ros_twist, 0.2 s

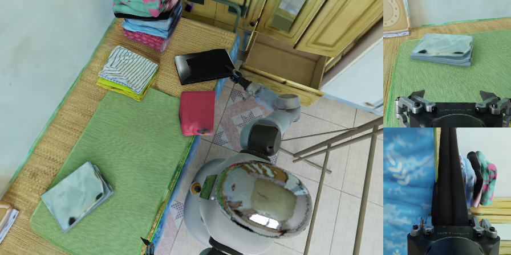R 236 -755 21, 93 -36 0, 0 -1 100, 51. L 303 335 180, 79 -20 -58, -26 -97 -2, 103. Camera 144 50 1233, 11 -28 -95, -93 -37 0

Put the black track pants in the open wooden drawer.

right_twist: {linear: {x: 0.020, y: -0.019, z: 0.133}, angular: {x: -0.34, y: 0.62, z: -0.23}}
right_gripper: {position: 0.011}
left_twist: {linear: {x: 0.000, y: 0.000, z: 0.000}, angular: {x: 0.00, y: 0.00, z: 0.00}}
left_gripper: {position: 0.103}
